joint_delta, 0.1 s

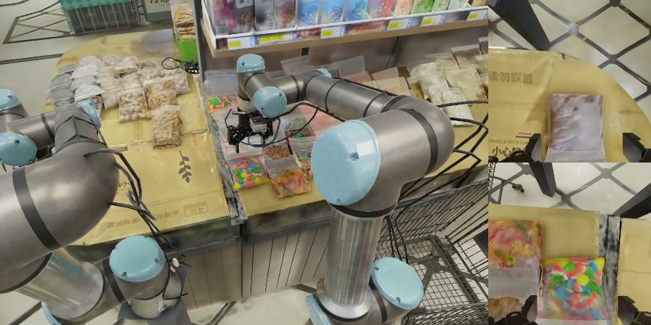R joints 117 -76 96 -107 -90 4, 437 67 170, -5 -2 -100, -40 92 0, 88. L joints 127 -102 123 -111 -90 14, 221 638 172, 0 1 -100, -40 92 1, 87. Camera -319 22 924, 67 6 -74, 9 -100 1

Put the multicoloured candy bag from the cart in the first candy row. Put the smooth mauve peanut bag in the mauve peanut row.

R504446494557501504501 L515440469591499514501
